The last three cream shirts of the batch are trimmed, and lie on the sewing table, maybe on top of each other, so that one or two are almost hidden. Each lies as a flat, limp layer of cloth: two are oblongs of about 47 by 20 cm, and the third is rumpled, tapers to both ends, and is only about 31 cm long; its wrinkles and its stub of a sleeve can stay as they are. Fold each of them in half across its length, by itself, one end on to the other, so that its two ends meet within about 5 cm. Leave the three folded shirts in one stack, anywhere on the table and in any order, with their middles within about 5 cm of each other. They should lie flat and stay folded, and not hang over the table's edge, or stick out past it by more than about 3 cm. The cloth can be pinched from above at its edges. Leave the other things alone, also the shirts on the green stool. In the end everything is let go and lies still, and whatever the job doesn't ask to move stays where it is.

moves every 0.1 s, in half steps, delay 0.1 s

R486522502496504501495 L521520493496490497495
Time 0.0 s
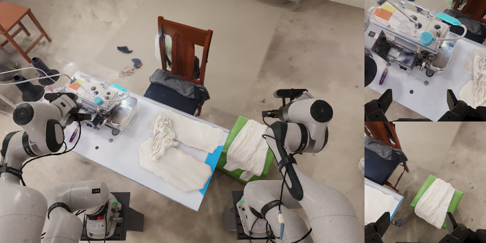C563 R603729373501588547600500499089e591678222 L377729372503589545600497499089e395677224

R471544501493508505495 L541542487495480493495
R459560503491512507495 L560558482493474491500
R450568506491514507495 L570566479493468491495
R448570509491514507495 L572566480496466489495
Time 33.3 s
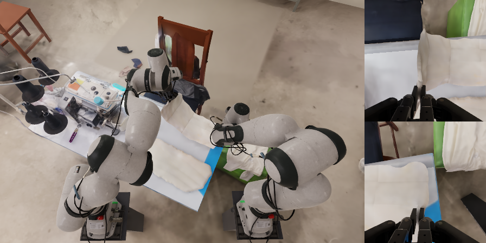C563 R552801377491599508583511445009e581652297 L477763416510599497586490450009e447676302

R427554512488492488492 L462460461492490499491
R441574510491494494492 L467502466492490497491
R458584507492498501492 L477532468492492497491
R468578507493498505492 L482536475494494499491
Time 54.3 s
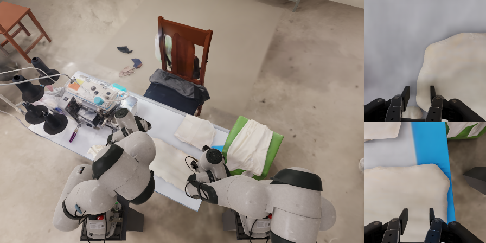C563 R519808325490599506582512445039e569656262 L431822373509599493583488445038e451678292

hold
hold
L500502498500500498462
L500504498500500498462
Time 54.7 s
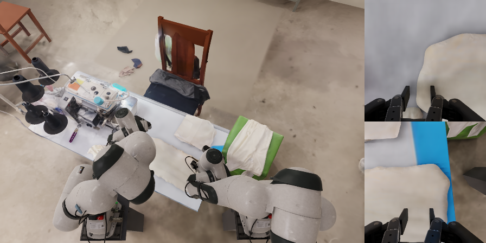C563 R519808325490599506582512445039e569656262 L431822373509599493582488445036e451678292

L498504498498500500465
L493506495498500502476
L498508489498500502486
L500508488496500501490
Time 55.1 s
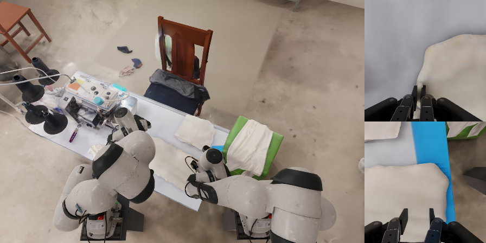C563 R519808325490599506582512445039e569656262 L431821375510599494582488445010e450678292

L500508488496500501490
L500508488496500501490
L500508488
L500508488
L500508488
L500508488
L499480496498500502490
L497454504499500504490
L483438519501502508490
L472428534503502509490
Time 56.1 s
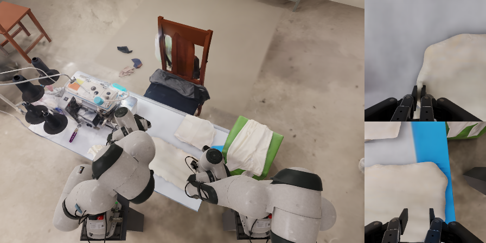C563 R519808325490599506582512445039e570656262 L431820376509599495582490443010e450678292

L471442528501502506490
L477458518
L483472507
L488480502496500501490
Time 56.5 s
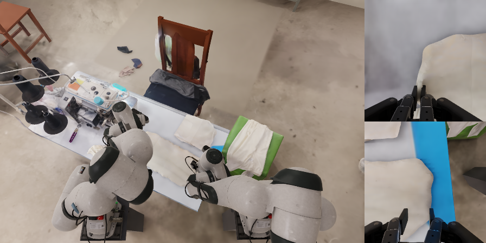C563 R519808325490599506582512445039e570656262 L426813381505600499581495442010e449676290

L488482502
L485482506
L483482507
L485484506
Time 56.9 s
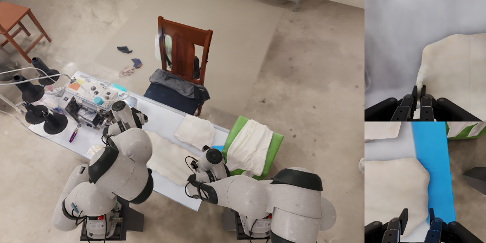C563 R519808325490599506582512445039e570656262 L425812382504600499581496441009e449676290

L489484502
L492486499
L494486497494502499491
L495488495494502499491
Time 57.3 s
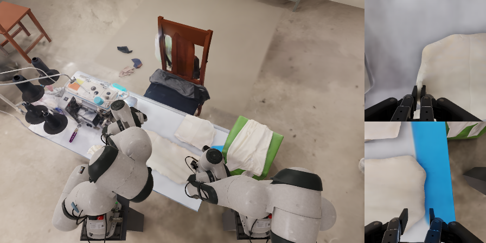C563 R519808325490599506582512445039e570656262 L424812383504600499581496442009e449676291

L497488495494502499491
L497488495
L499492496
L501496496
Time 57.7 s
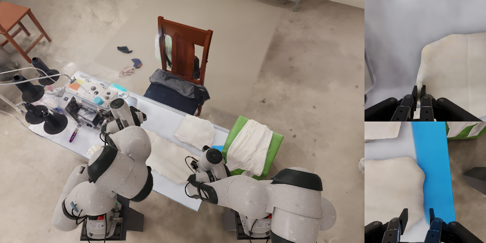C563 R519808325490599506582512445039e570656262 L423810383504600497581495441009e449676291

L503500496
L505500497
L505500497
L505500497
L505500497
L505500497
L505500497
L504500499
L502502498
hold
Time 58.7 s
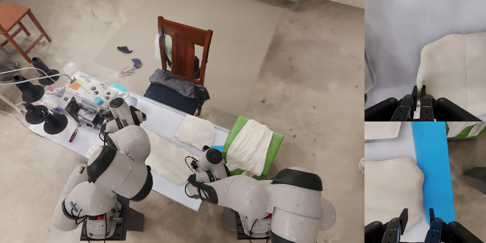C563 R519808325490599506582512445039e569656262 L423810383504600497580495441009e448676291

hold
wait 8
R501520508
R502538514
R501546516
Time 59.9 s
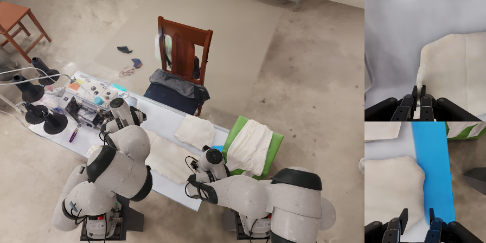C563 R520809326491599508583512445039e569656264 L424810383505600496581494441009e448675291

R494548511
R481540507494502509500
R470530507496502512500e445516548
R468520511498500510500e451518512
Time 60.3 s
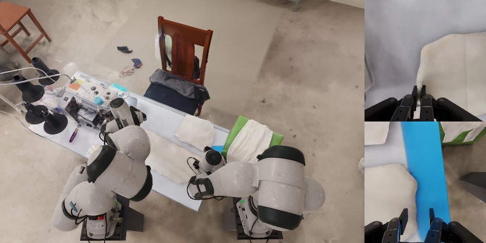C563 R523816327494600507582509444039e563655278 L424810383504600496581494441009e448675291

R471518513501498508500
R477518514
R482518513
R484520513
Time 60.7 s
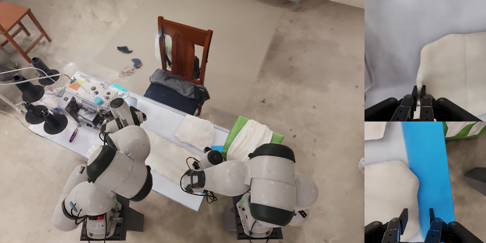C563 R521818327490599506581512443039e558657280 L424810383504600496581494441009e448675291

R484522513
R484522513
R484516513
R484512513
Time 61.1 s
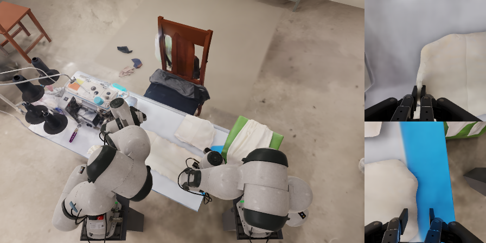C563 R521820327490599506582512444039e554659277 L423810383504600496581494441009e448675291

R484508513
R484506511
R482504511
R482504511
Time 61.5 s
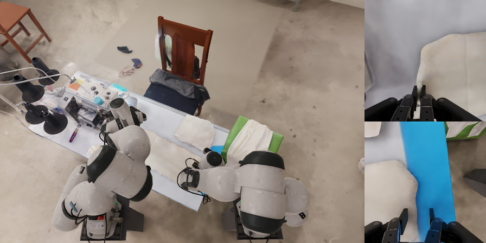C563 R521821327491599507582512444039e552660276 L423810383504600496581495441009e448675291

R484502510
R491502507
R495502503
hold
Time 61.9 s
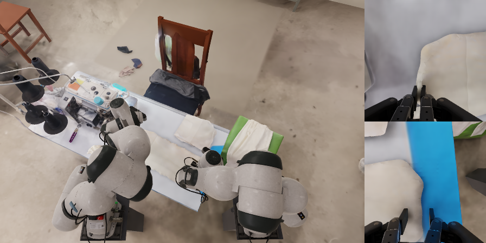C563 R519822329489599507582513444039e550660276 L423810383504600497581495441009e448675291

hold
hold
R502500498500500500462
R502504498500500500462
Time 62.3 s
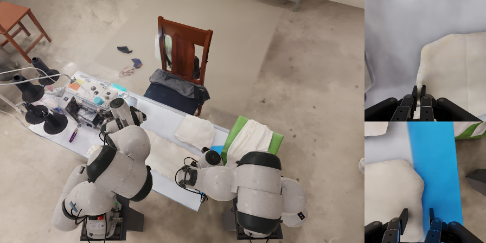C563 R519822329489599507582513445036e550661276 L423810383504600497581495441009e448675291

R502504498500500500464
R507504497500500498474
R509502495499500496483
R512498492499500496491e495504495 L503500496
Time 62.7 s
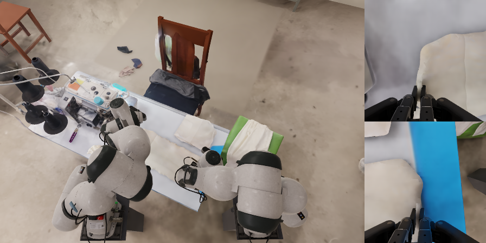C563 R518821329488599508582514444010e550661276 L423810383504600497581495441009e448675291

R512498492499500496491 L503500496
R512496492498500498491e495504495 L503500496
R510498491e492504497 L503500496
R509498493e492504499 L503500496
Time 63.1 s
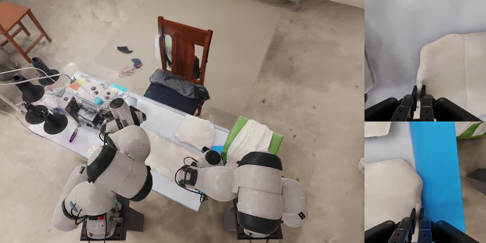C563 R519821329489599507582513444010e550661276 L423810383504600497581495441009e448675291

R509498493e492504499 L503500496
R509498493e492504499 L503500496
R507498493e492504501 L503500496
R505500495e489506502 L503500496
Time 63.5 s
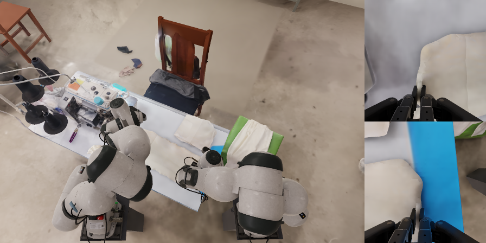C563 R519821329489599507582513444010e551660275 L423810383504600497581495441009e448675291

R503500496e489506504
Re489506506
Re488506508
Re488506508
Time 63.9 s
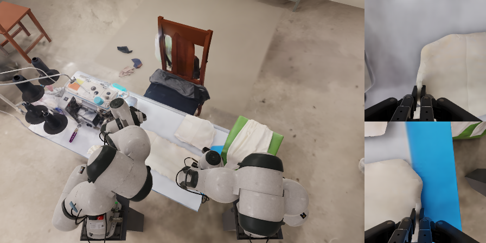C563 R520821328490599507582512444010e551660275 L423810383504600497581495441009e448675291

hold
R496474501 L504470499
R491450505 L509442495
R483432505 L513414492
R474424500499502506491e610456498 L515398484
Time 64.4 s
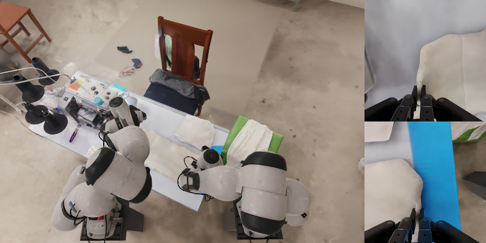C563 R520819330493599508583510445010e554659275 L425806383506600498580494441009e447674288

R473428493497502508491e587474454 L516396478
R471434493497502506491e563492417 L514400478
R470440497e543502402 L507416481497498506491
R464438506e527512389 L507418483499496508491
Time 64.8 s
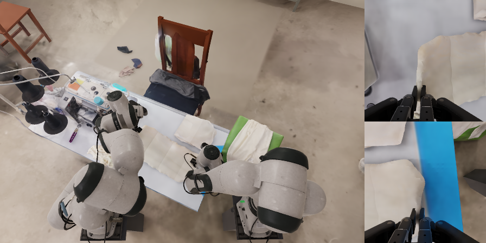C563 R518811330491599506582511444010e564655275 L429791381507600497580492440009e444671278

R465438516 L507414485499496508491
R466442521506498501491 L508408487501496508491
R468444523 L510400489501496508491
R470446523 L512396492502496511491
